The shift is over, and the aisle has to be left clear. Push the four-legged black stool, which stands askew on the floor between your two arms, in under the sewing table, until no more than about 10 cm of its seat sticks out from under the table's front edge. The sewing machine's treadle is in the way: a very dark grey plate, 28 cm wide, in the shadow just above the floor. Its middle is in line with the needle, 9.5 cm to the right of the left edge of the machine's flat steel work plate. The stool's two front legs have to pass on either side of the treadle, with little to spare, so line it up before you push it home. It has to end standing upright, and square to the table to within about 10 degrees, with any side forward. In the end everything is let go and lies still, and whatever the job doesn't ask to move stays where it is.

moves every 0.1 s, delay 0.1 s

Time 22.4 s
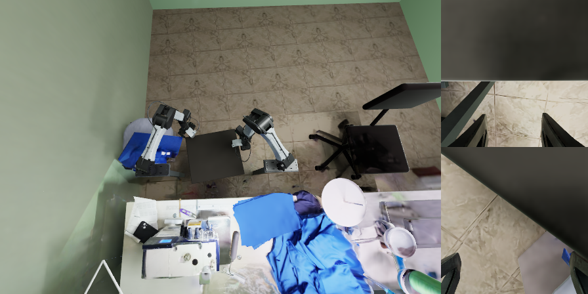C578 R436821351511597479435491425099 L550808319498598482484518597053

R505501495496501502500 L486493534501478505521
R504501493495502503500 L495496529498476500520
R505502494497502502500 L496498524498480501509
R507501495497502502500 L495499528499479501520
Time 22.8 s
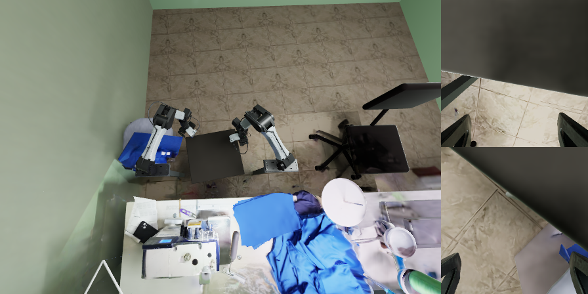C578 R436821352508597476435487425099 L546806332500598481466518592078

R506501494497502502500 L497499529497477499520
R507501495497502501500 L498501523498481500510
R506501494497502501500 L497500526499480501500
R506501494497501501500 L499499522498481500500
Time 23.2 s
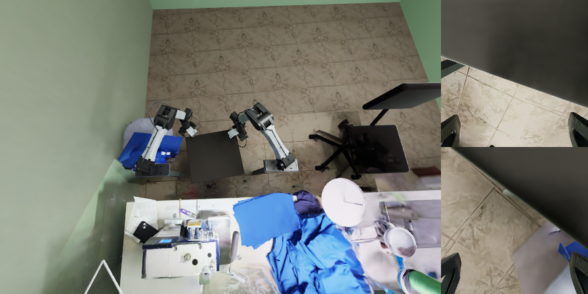C578 R436821352505597475435484426099 L544806342506598480451520585097

R506501494497501501500 L497501524498481500500
R507501494497501500500 L499500515498485501500
R506501495 L499500512498487501500
R504500497 L500500509497488500500
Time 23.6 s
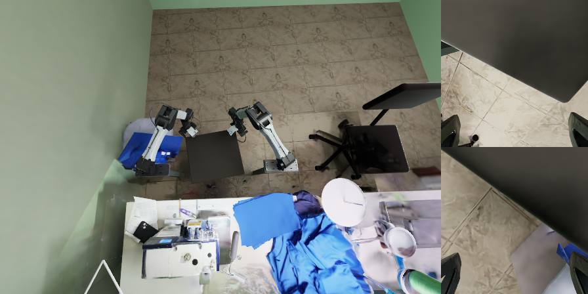C578 R437821351503596473434482427099 L543807350510598481440521577098

R502499499 L499501510498489501500
R502499499 L499500509498490501500
R502500499 L501500506498491501500
R502500499499500500500 L500500505498492501500
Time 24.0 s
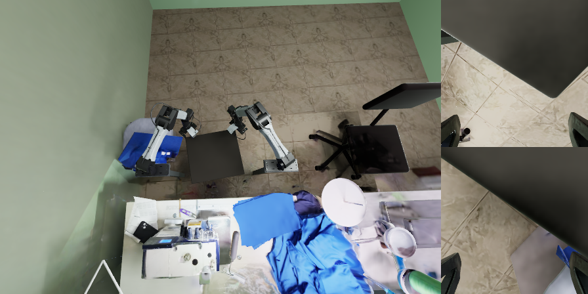C578 R437821351502596473434481427098 L542807354513597481434522571098

L500500505497492500500
L500500505497493500500
L500501504498494501500
L501500500498495501500
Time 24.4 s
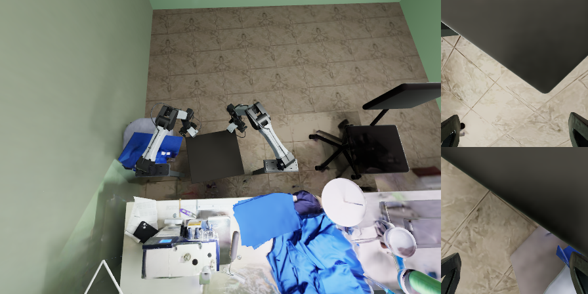C578 R437821351502596472434481427098 L542807357514597482430523568098

L502500497497496501500
L501500496497497501500
L501501496498498501500
L501500496498498501500
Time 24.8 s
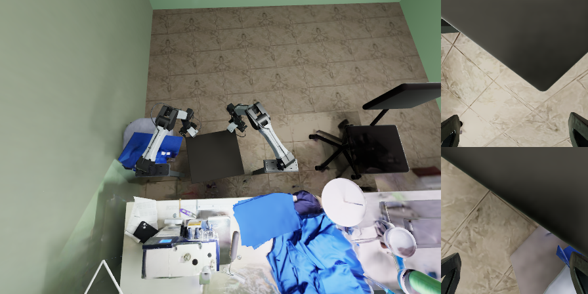C578 R437821351502596472434481427098 L542807358515597482429523566098

L501500496
L501500496
L501500496
L500500496
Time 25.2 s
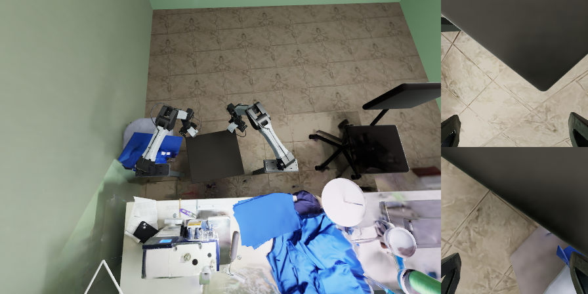C578 R437821351502596472434481427098 L542807358515597482427523565098

L500500496
L500500497
L501500497
L501500497
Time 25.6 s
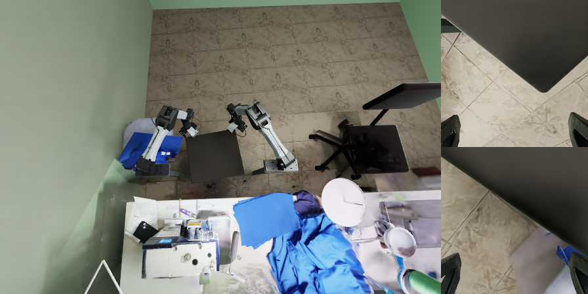C578 R437821351502596472434481427098 L542807357514597481427523565098

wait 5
L499499502
L499499502
R493500496 L488509505497495504500
R487500494500498500500 L478519509495489508500
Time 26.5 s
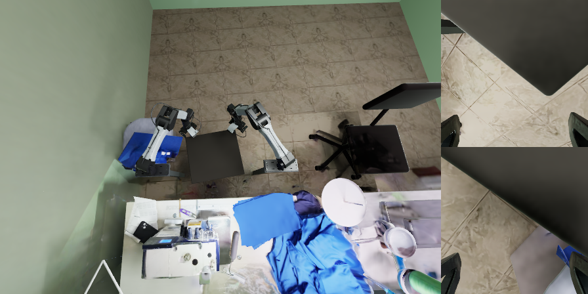C578 R437821351502596472434481427098 L542807356515597479427525564098

R485500478500493500500 L477534508495488510500
R486497464498489500500 L484543499496489508500
R492492467497490499500 L491536494496492505500
R503486484502491499500 L490531494498495503500
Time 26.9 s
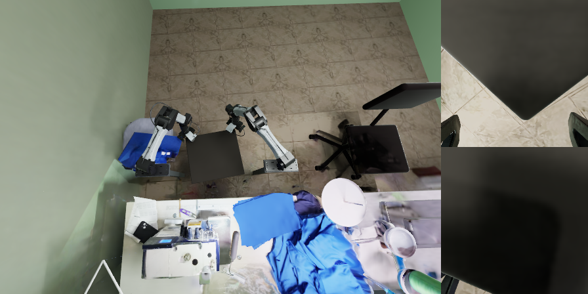C578 R433825338503595468439476424098 L537817358510597476421522556098

R513482499507492499500 L485526497500497503500
R519481501507494499500 L483518490500498502500
R521483494503498498500 L486511478
R518486488498501497500 L492507472495500501500
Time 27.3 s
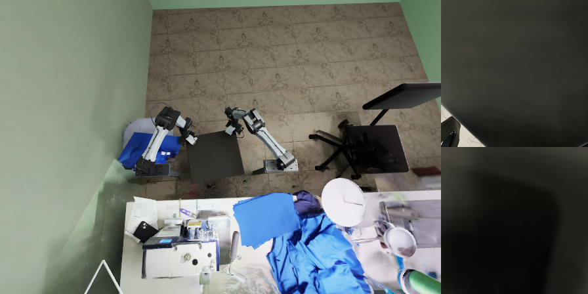C578 R435824333504596471447477418098 L535825355509596475418521554098

R517488484494504495500 L499503469491502499500
R516489480491506494500 L500498468489502500500
R514491476490507493500 L500498464489502500500
R513493476493508493500 L501498460491502500500
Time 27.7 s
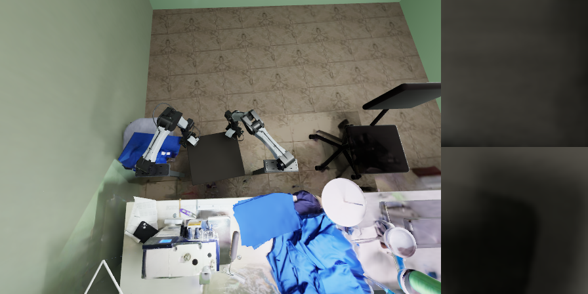C578 R438823329504594467448473419098 L536827348509595469420525555098

R511495476495508494500 L500497460494502501500
R507496474496507495500 L498496458495501501500
R505495472497507496500 L496494455495500501500
R502494469497506497500 L495494455495499501500
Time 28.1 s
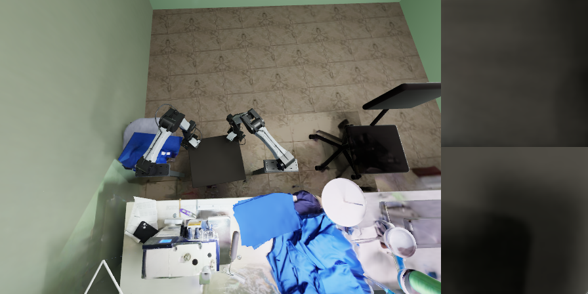C578 R441823324506593464444473421098 L539828340507594467423526558098

R501493469498506498500 L494493455495499501500
R500491471498505499500 L492492456495499502500
R500490474499504499500 L492492458495499502500
R501490476500503498500 L492492460496499502500
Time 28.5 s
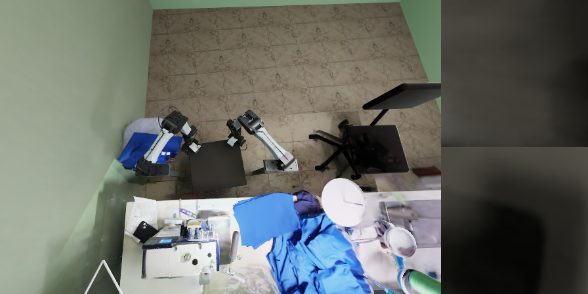C578 R442824314505592461441472424098 L540828329508594466424527559098

R501489478500503498500 L492492460496500502500
R501489477500503498500 L492492459495500502500
R501489477500503498500 L492492458494499502500
R501489476499503499500 L492492457494499503500
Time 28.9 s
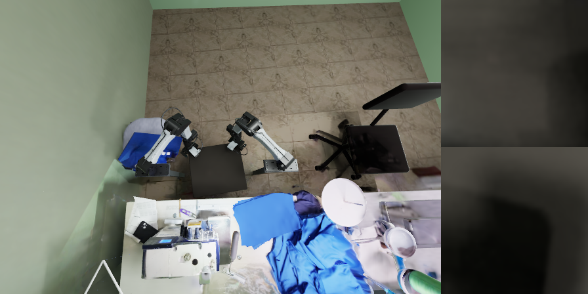C578 R442824306505592462440472425098 L541828321508594467425527560098

R501489476499503499500 L492492456494499503500
R501490476 L492492456494499503500
R501490475 L491492455494500503500
R501490475 L491492455493500503500
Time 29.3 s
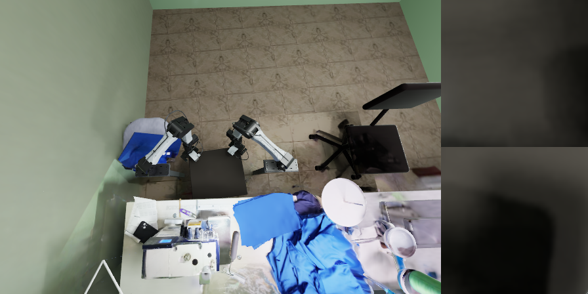C578 R443824297504592461439472426098 L542828310508594467425527560099

R501489474499502498500 L491491455493500503500
R502489474498502498500 L491491455493500503500
R502490474498502498500 L491491455493500504500
R502490474498502498500 L491491456493501503500
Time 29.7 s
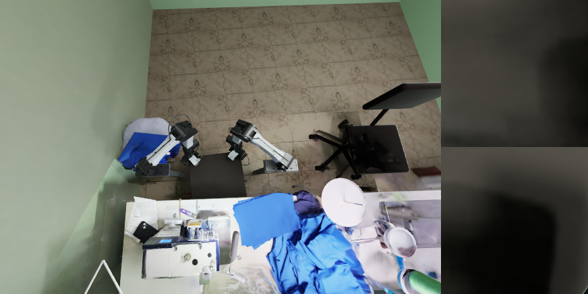C578 R443824289503592461438471427098 L542828301508594467425528561099

R502491474498501498500 L491491455492501503500
R501491473498501498500 L490491455492501503500
R501492473498501498500 L490491455492501504500
R500493472497501498500 L489491454492501504500
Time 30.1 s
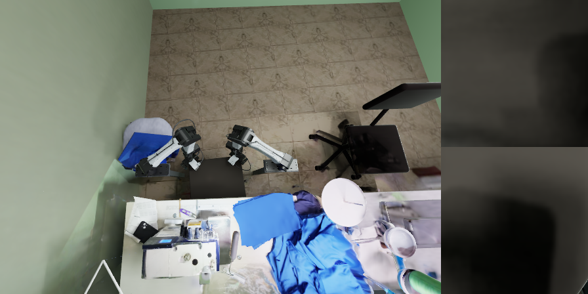C578 R444823281503592461436472428098 L543828292508594467426528561099

R499493471497501498500 L489491454492501504500
R497494470497500499500 L488491454492501504500
R495494469 L488491454492502505500
R495494469497500501500 L488491455492502505500
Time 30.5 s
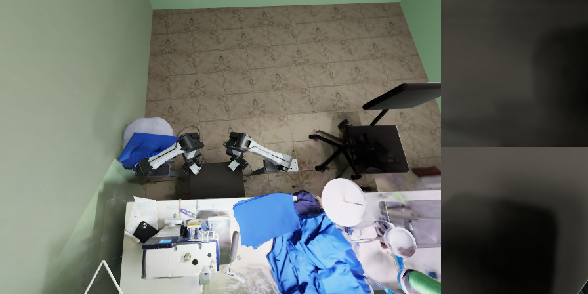C578 R445823272504592461434473429098 L544828280508594466427529562099

R494494469497500501500 L488492456492502504500
R494494469497500501500 L489492456492502503500
R494494469497500501500 L489492455492502503500
R494494463497500501500 L490493450493502503500
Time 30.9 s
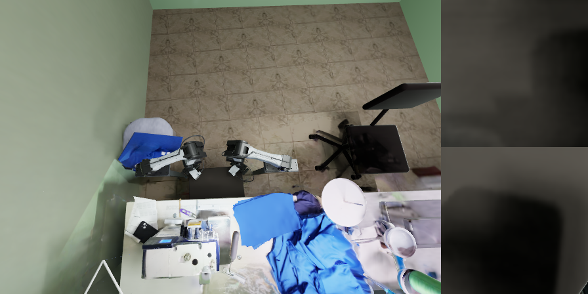C578 R445823264503592461434473430098 L544828272507594466427528562099

R495493458497500500500 L491493445492502503500
R496493454497499501500 L492493442492501502500
R497493453496498501500 L493493441492501501500
R499493454496496501500 L496494442492502500500
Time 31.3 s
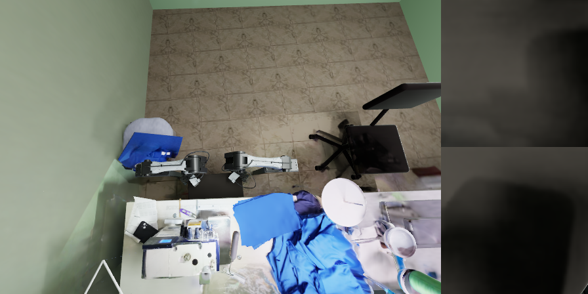C578 R444823251502592462432473432098 L542828259504594466426526562099

R501493455496496501500 L498494442493502500500
R501493469497496502500 L498494456493502499500
R503494469497496501500 L499495457493502499500
R507494466498496500500 L498495454494502499500
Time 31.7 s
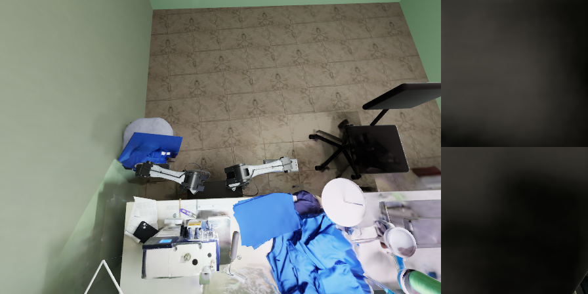C578 R443823238500592460433471432098 L543827245504594465426526562099

R509495457 L498495446494501500500
R511494465497499498500 L500495453493499499500
R514492468496499498500 L498494455492499500500
R516492469496498497500 L494494457493500500500
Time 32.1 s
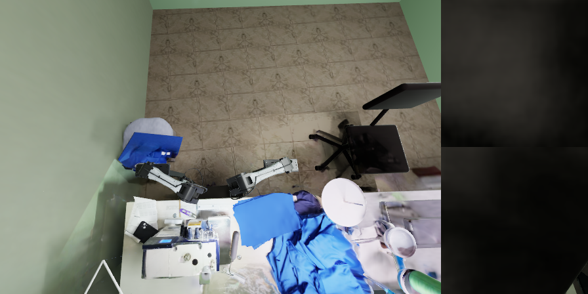C578 R441824228498592461435469431098 L545827236505594466427527564099

R515490490497499496500 L495493478493499501500
R511487510497500495500 L496491497492498502500
R510485526497501494500 L497489515492497502500
R507470539499501494500 L497473527494497502500
